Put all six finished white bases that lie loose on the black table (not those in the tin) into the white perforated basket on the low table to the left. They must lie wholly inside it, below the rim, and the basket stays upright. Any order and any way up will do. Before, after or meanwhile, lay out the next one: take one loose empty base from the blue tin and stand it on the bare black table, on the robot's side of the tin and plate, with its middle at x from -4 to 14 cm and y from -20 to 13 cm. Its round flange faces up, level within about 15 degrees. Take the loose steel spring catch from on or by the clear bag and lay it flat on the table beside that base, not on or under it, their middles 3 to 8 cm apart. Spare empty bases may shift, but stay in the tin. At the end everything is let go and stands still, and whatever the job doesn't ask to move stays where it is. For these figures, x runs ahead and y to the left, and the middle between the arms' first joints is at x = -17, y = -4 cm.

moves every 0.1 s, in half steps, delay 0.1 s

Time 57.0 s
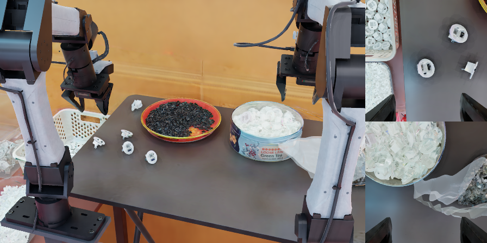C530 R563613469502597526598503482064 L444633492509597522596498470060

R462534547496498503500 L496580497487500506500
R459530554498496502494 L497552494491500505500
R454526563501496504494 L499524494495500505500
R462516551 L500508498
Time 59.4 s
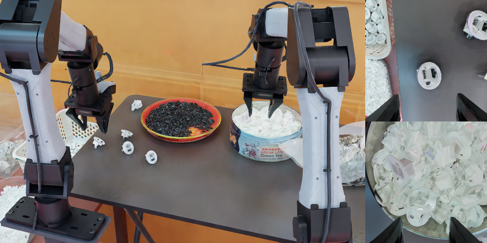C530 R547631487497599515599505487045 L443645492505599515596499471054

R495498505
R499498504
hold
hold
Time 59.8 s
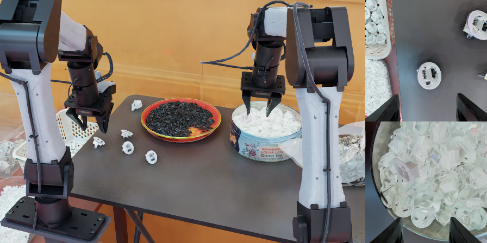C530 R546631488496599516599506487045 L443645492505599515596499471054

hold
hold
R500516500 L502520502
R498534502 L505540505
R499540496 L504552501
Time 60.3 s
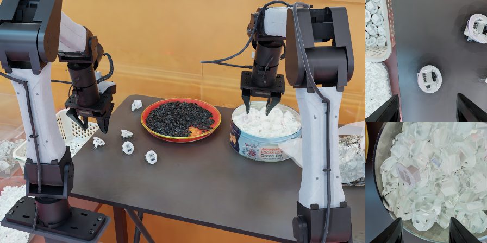C530 R546631490496598519599506488045 L443646493505598517596500470054

R501546480490500499500 L504548497
R503542477490500499500 L502536500
R503534479492500499500 L502528500
R503530479492500499500 L500522500
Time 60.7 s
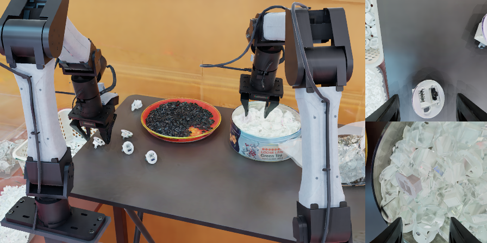C530 R545634491496598520599507488045 L444654493505599516595499470054

R503534479492500499500 L500512498
R501536480492500499500 L500506498
R503534477490500499500
R503534477490500499500
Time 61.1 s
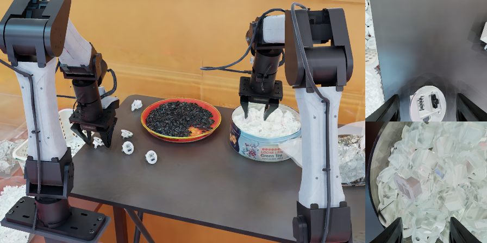C530 R545636491496598521599507488045 L444656493505599515595499470054

R501536480492500499500
R503536479492500499500
R503534477490500497500
R503530477490500497500
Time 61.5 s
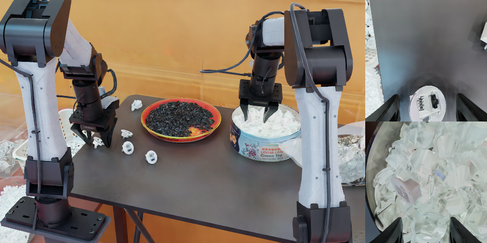C530 R545638492496598521599507488045 L444656493505599515596499470054

R503526477492500499500
R503522479492500499500
R503522477492500499500
R503520479492500499500
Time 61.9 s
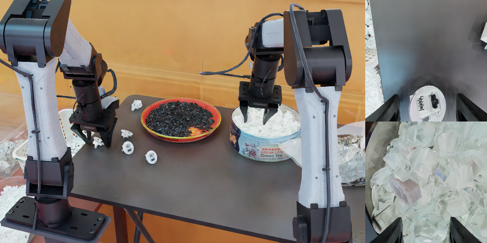C530 R545639491496598520599507488045 L444656493505599515596499471054

R504516483494500499500
R503508490
R501504494
hold
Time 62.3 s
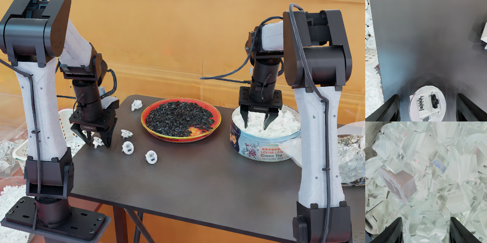C530 R545642489496599516599506488045 L444657493505599515596499471054

hold
hold
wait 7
R500496500500500500478 L500500500500502498460
R500496500500500500478 L500500502500502498460
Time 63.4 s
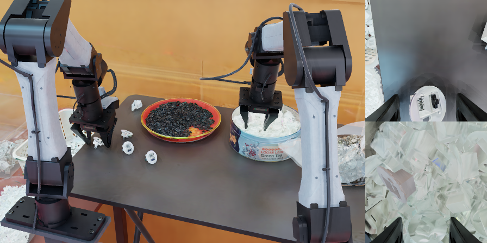C530 R545642489496599516599506488039 L444657493505599515596499471044

R500496500500500500490 L500500500500502498474
R500496500500500500491 L500498502502500500477
R500498500500500500491 L500498502502500500477
R500498500500500500491 L498498500500500500477
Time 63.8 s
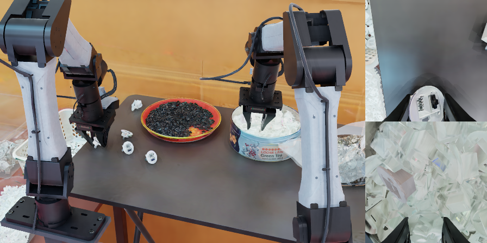C530 R545642489496599516599506488032 L444657493505599515596499471031

R500498500
hold
L497470506
L491440511502498500490
L495436521
R500494502 L481430557514496498490
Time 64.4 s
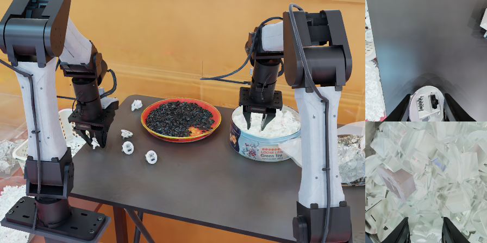C530 R545642489496599516599506488032 L444655491505599511596499471031

R500490502 L469432573514494498490
R501486504 L465440573510494499490
R501480506 L463466573506498499490
R499472508 L459486574504498497490
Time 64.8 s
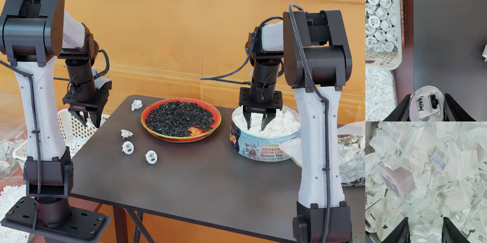C530 R545642488496599516599506488032 L440646500504599516597500474031

R499472510 L467492557
R500466514506500501490 L469492559
R500460514508500501490 L467490569504500497490
R498462516508500501490 L474490560
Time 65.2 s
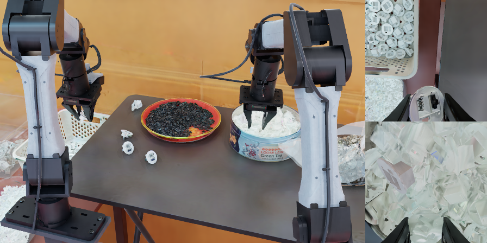C530 R546640487496599513599505487032 L433646510503599516597501476031

R498456514508500501490 L469492559
R500444516508500501490 L467490567503500496490
R500452516510500501490 L471490558505498495490
R498456500512500498490 L469492557505498495490
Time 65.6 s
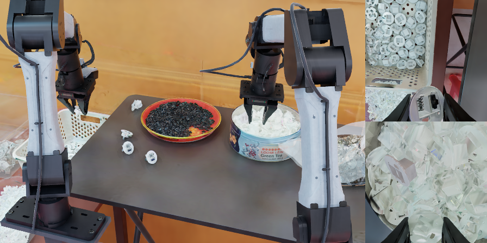C530 R546636487496599513599505487032 L427647519503599517597501478031

R499458476512500496490 L468492563503498496490
R498462456512500496490 L460496578505498495490
R499474446510502497490 L458504576503498496490
R503492443507502495490 L461512570503498496490
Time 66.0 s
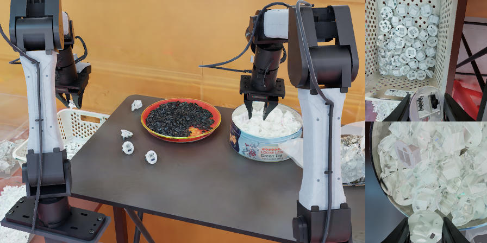C530 R545631482496599516599505488032 L421648529503598518598501480031

R502504439505502493490 L463518570503498496490
R502510437507502493490 L464526565503496496490
R504512437509502493490 L466534561503496496490
R506520437509502491490 L469546555503496496490
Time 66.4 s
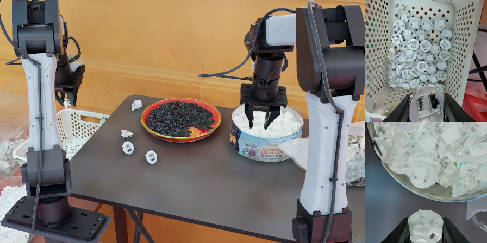C530 R544632472498598519599504489032 L414653540503598519598501482031

R506528437507502491490 L472556550503496496490
R506522455505502493490 L481540537503496496490
R507530461505502493490 L484544534505496495490
R507538463507502493490 L485550538508496497490
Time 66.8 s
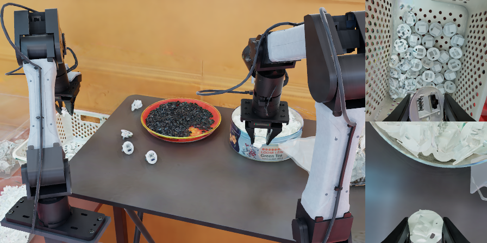C530 R544636462501598521599502489032 L411663545503598518599500484031

R506544455505502491490 L483556539508494497490
R506548455505504491490 L487572526503494496490
R507552461507504491490 L489576522503492496490
R507558461507504491490 L491578521505492495490
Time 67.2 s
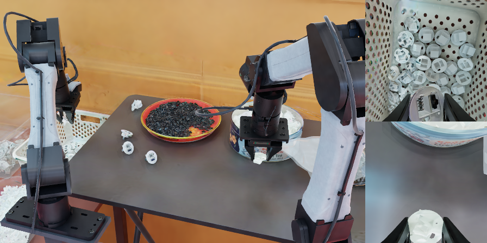C530 R543642456503597524599500490032 L409672548502598519599501485031

R508542471503504492490 L492552515503492496490
R510520483501504494490 L493556511503492496490
R508502499503502496490 L492560513503492496490
R506500503506502497490 L493568509501492496490
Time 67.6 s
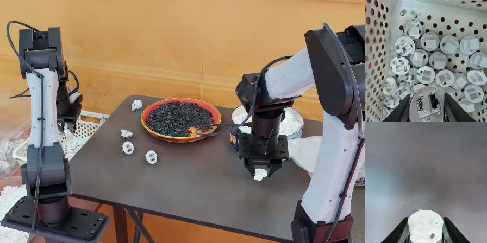C530 R543649450505597524599497489032 L408684551502597522599501487031

R506500503 L494558503499492494490
R506502501 L493542509501492496490
R506502499 L492526517505494495490
R504500499 L492524519506494497490
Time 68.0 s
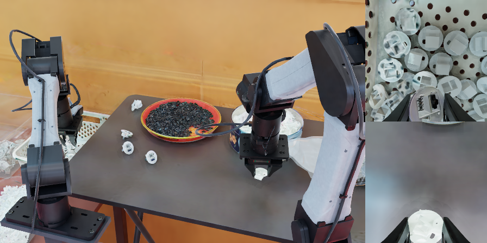C530 R544649451506596526599497488032 L408694549502598520599500488031

L494524515506494497490
L494522513503496496490
L496518513503496496490
L496518513503496496490
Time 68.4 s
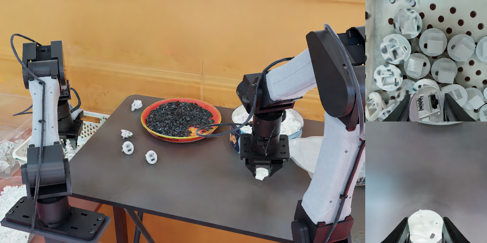C530 R544649451507596526599496488032 L408699550502598521599501489031

L496516513503496496490
L494516515506496497490
L494510515506496497490
L496504513503496496490
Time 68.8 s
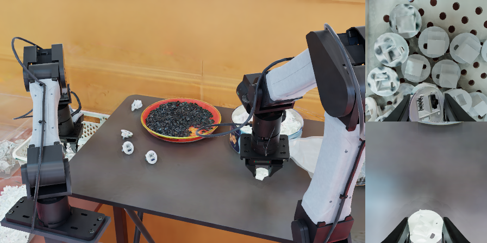C530 R544649451507596526599496488032 L408701550502598521599500489031

L495502511503496496490
L495502511503496496490
L495502511503496496490
L495500511503496496490
L497500508
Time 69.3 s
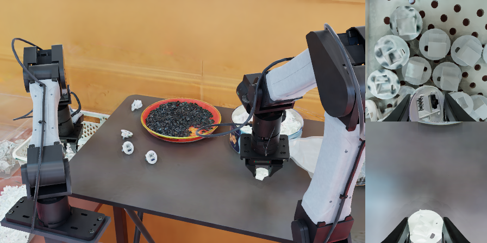C530 R544649451507596526599496488032 L408702551502598522599500489031

L499498506
L501498506
hold
hold
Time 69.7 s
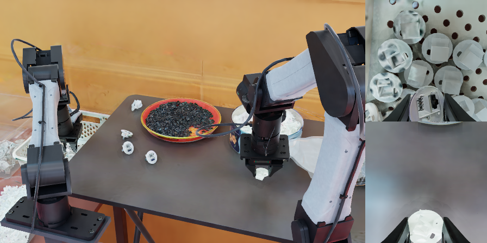C530 R544649451507596526599496488032 L407702552503597523600499491031

hold
hold
R500508500 L500502498498500500514
R500516500 L500502498498500500513
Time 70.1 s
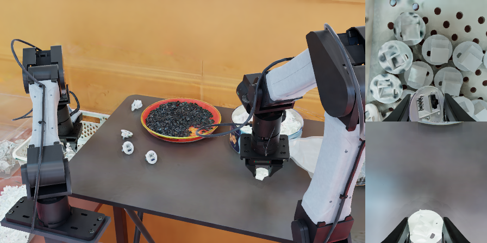C530 R544649451507596527599496488032 L407702552503597523600499491031

R500520498502500500490 L502470498500500500511
R501522494 L502440498
R501516494 L502438500
R499514496 L503408508506500501500
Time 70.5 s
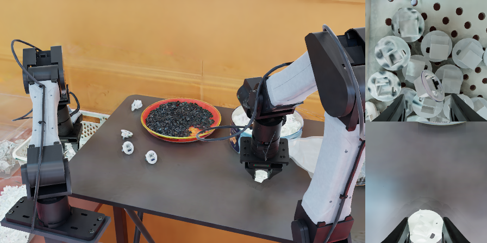C530 R544651451506595529599497488032 L407702551504598522600498491043

R500514498 L504382514512500502500
R499516496 L504386514512500502500
R501518494 L508382513512500500500
R501518496 L513386504510500501500
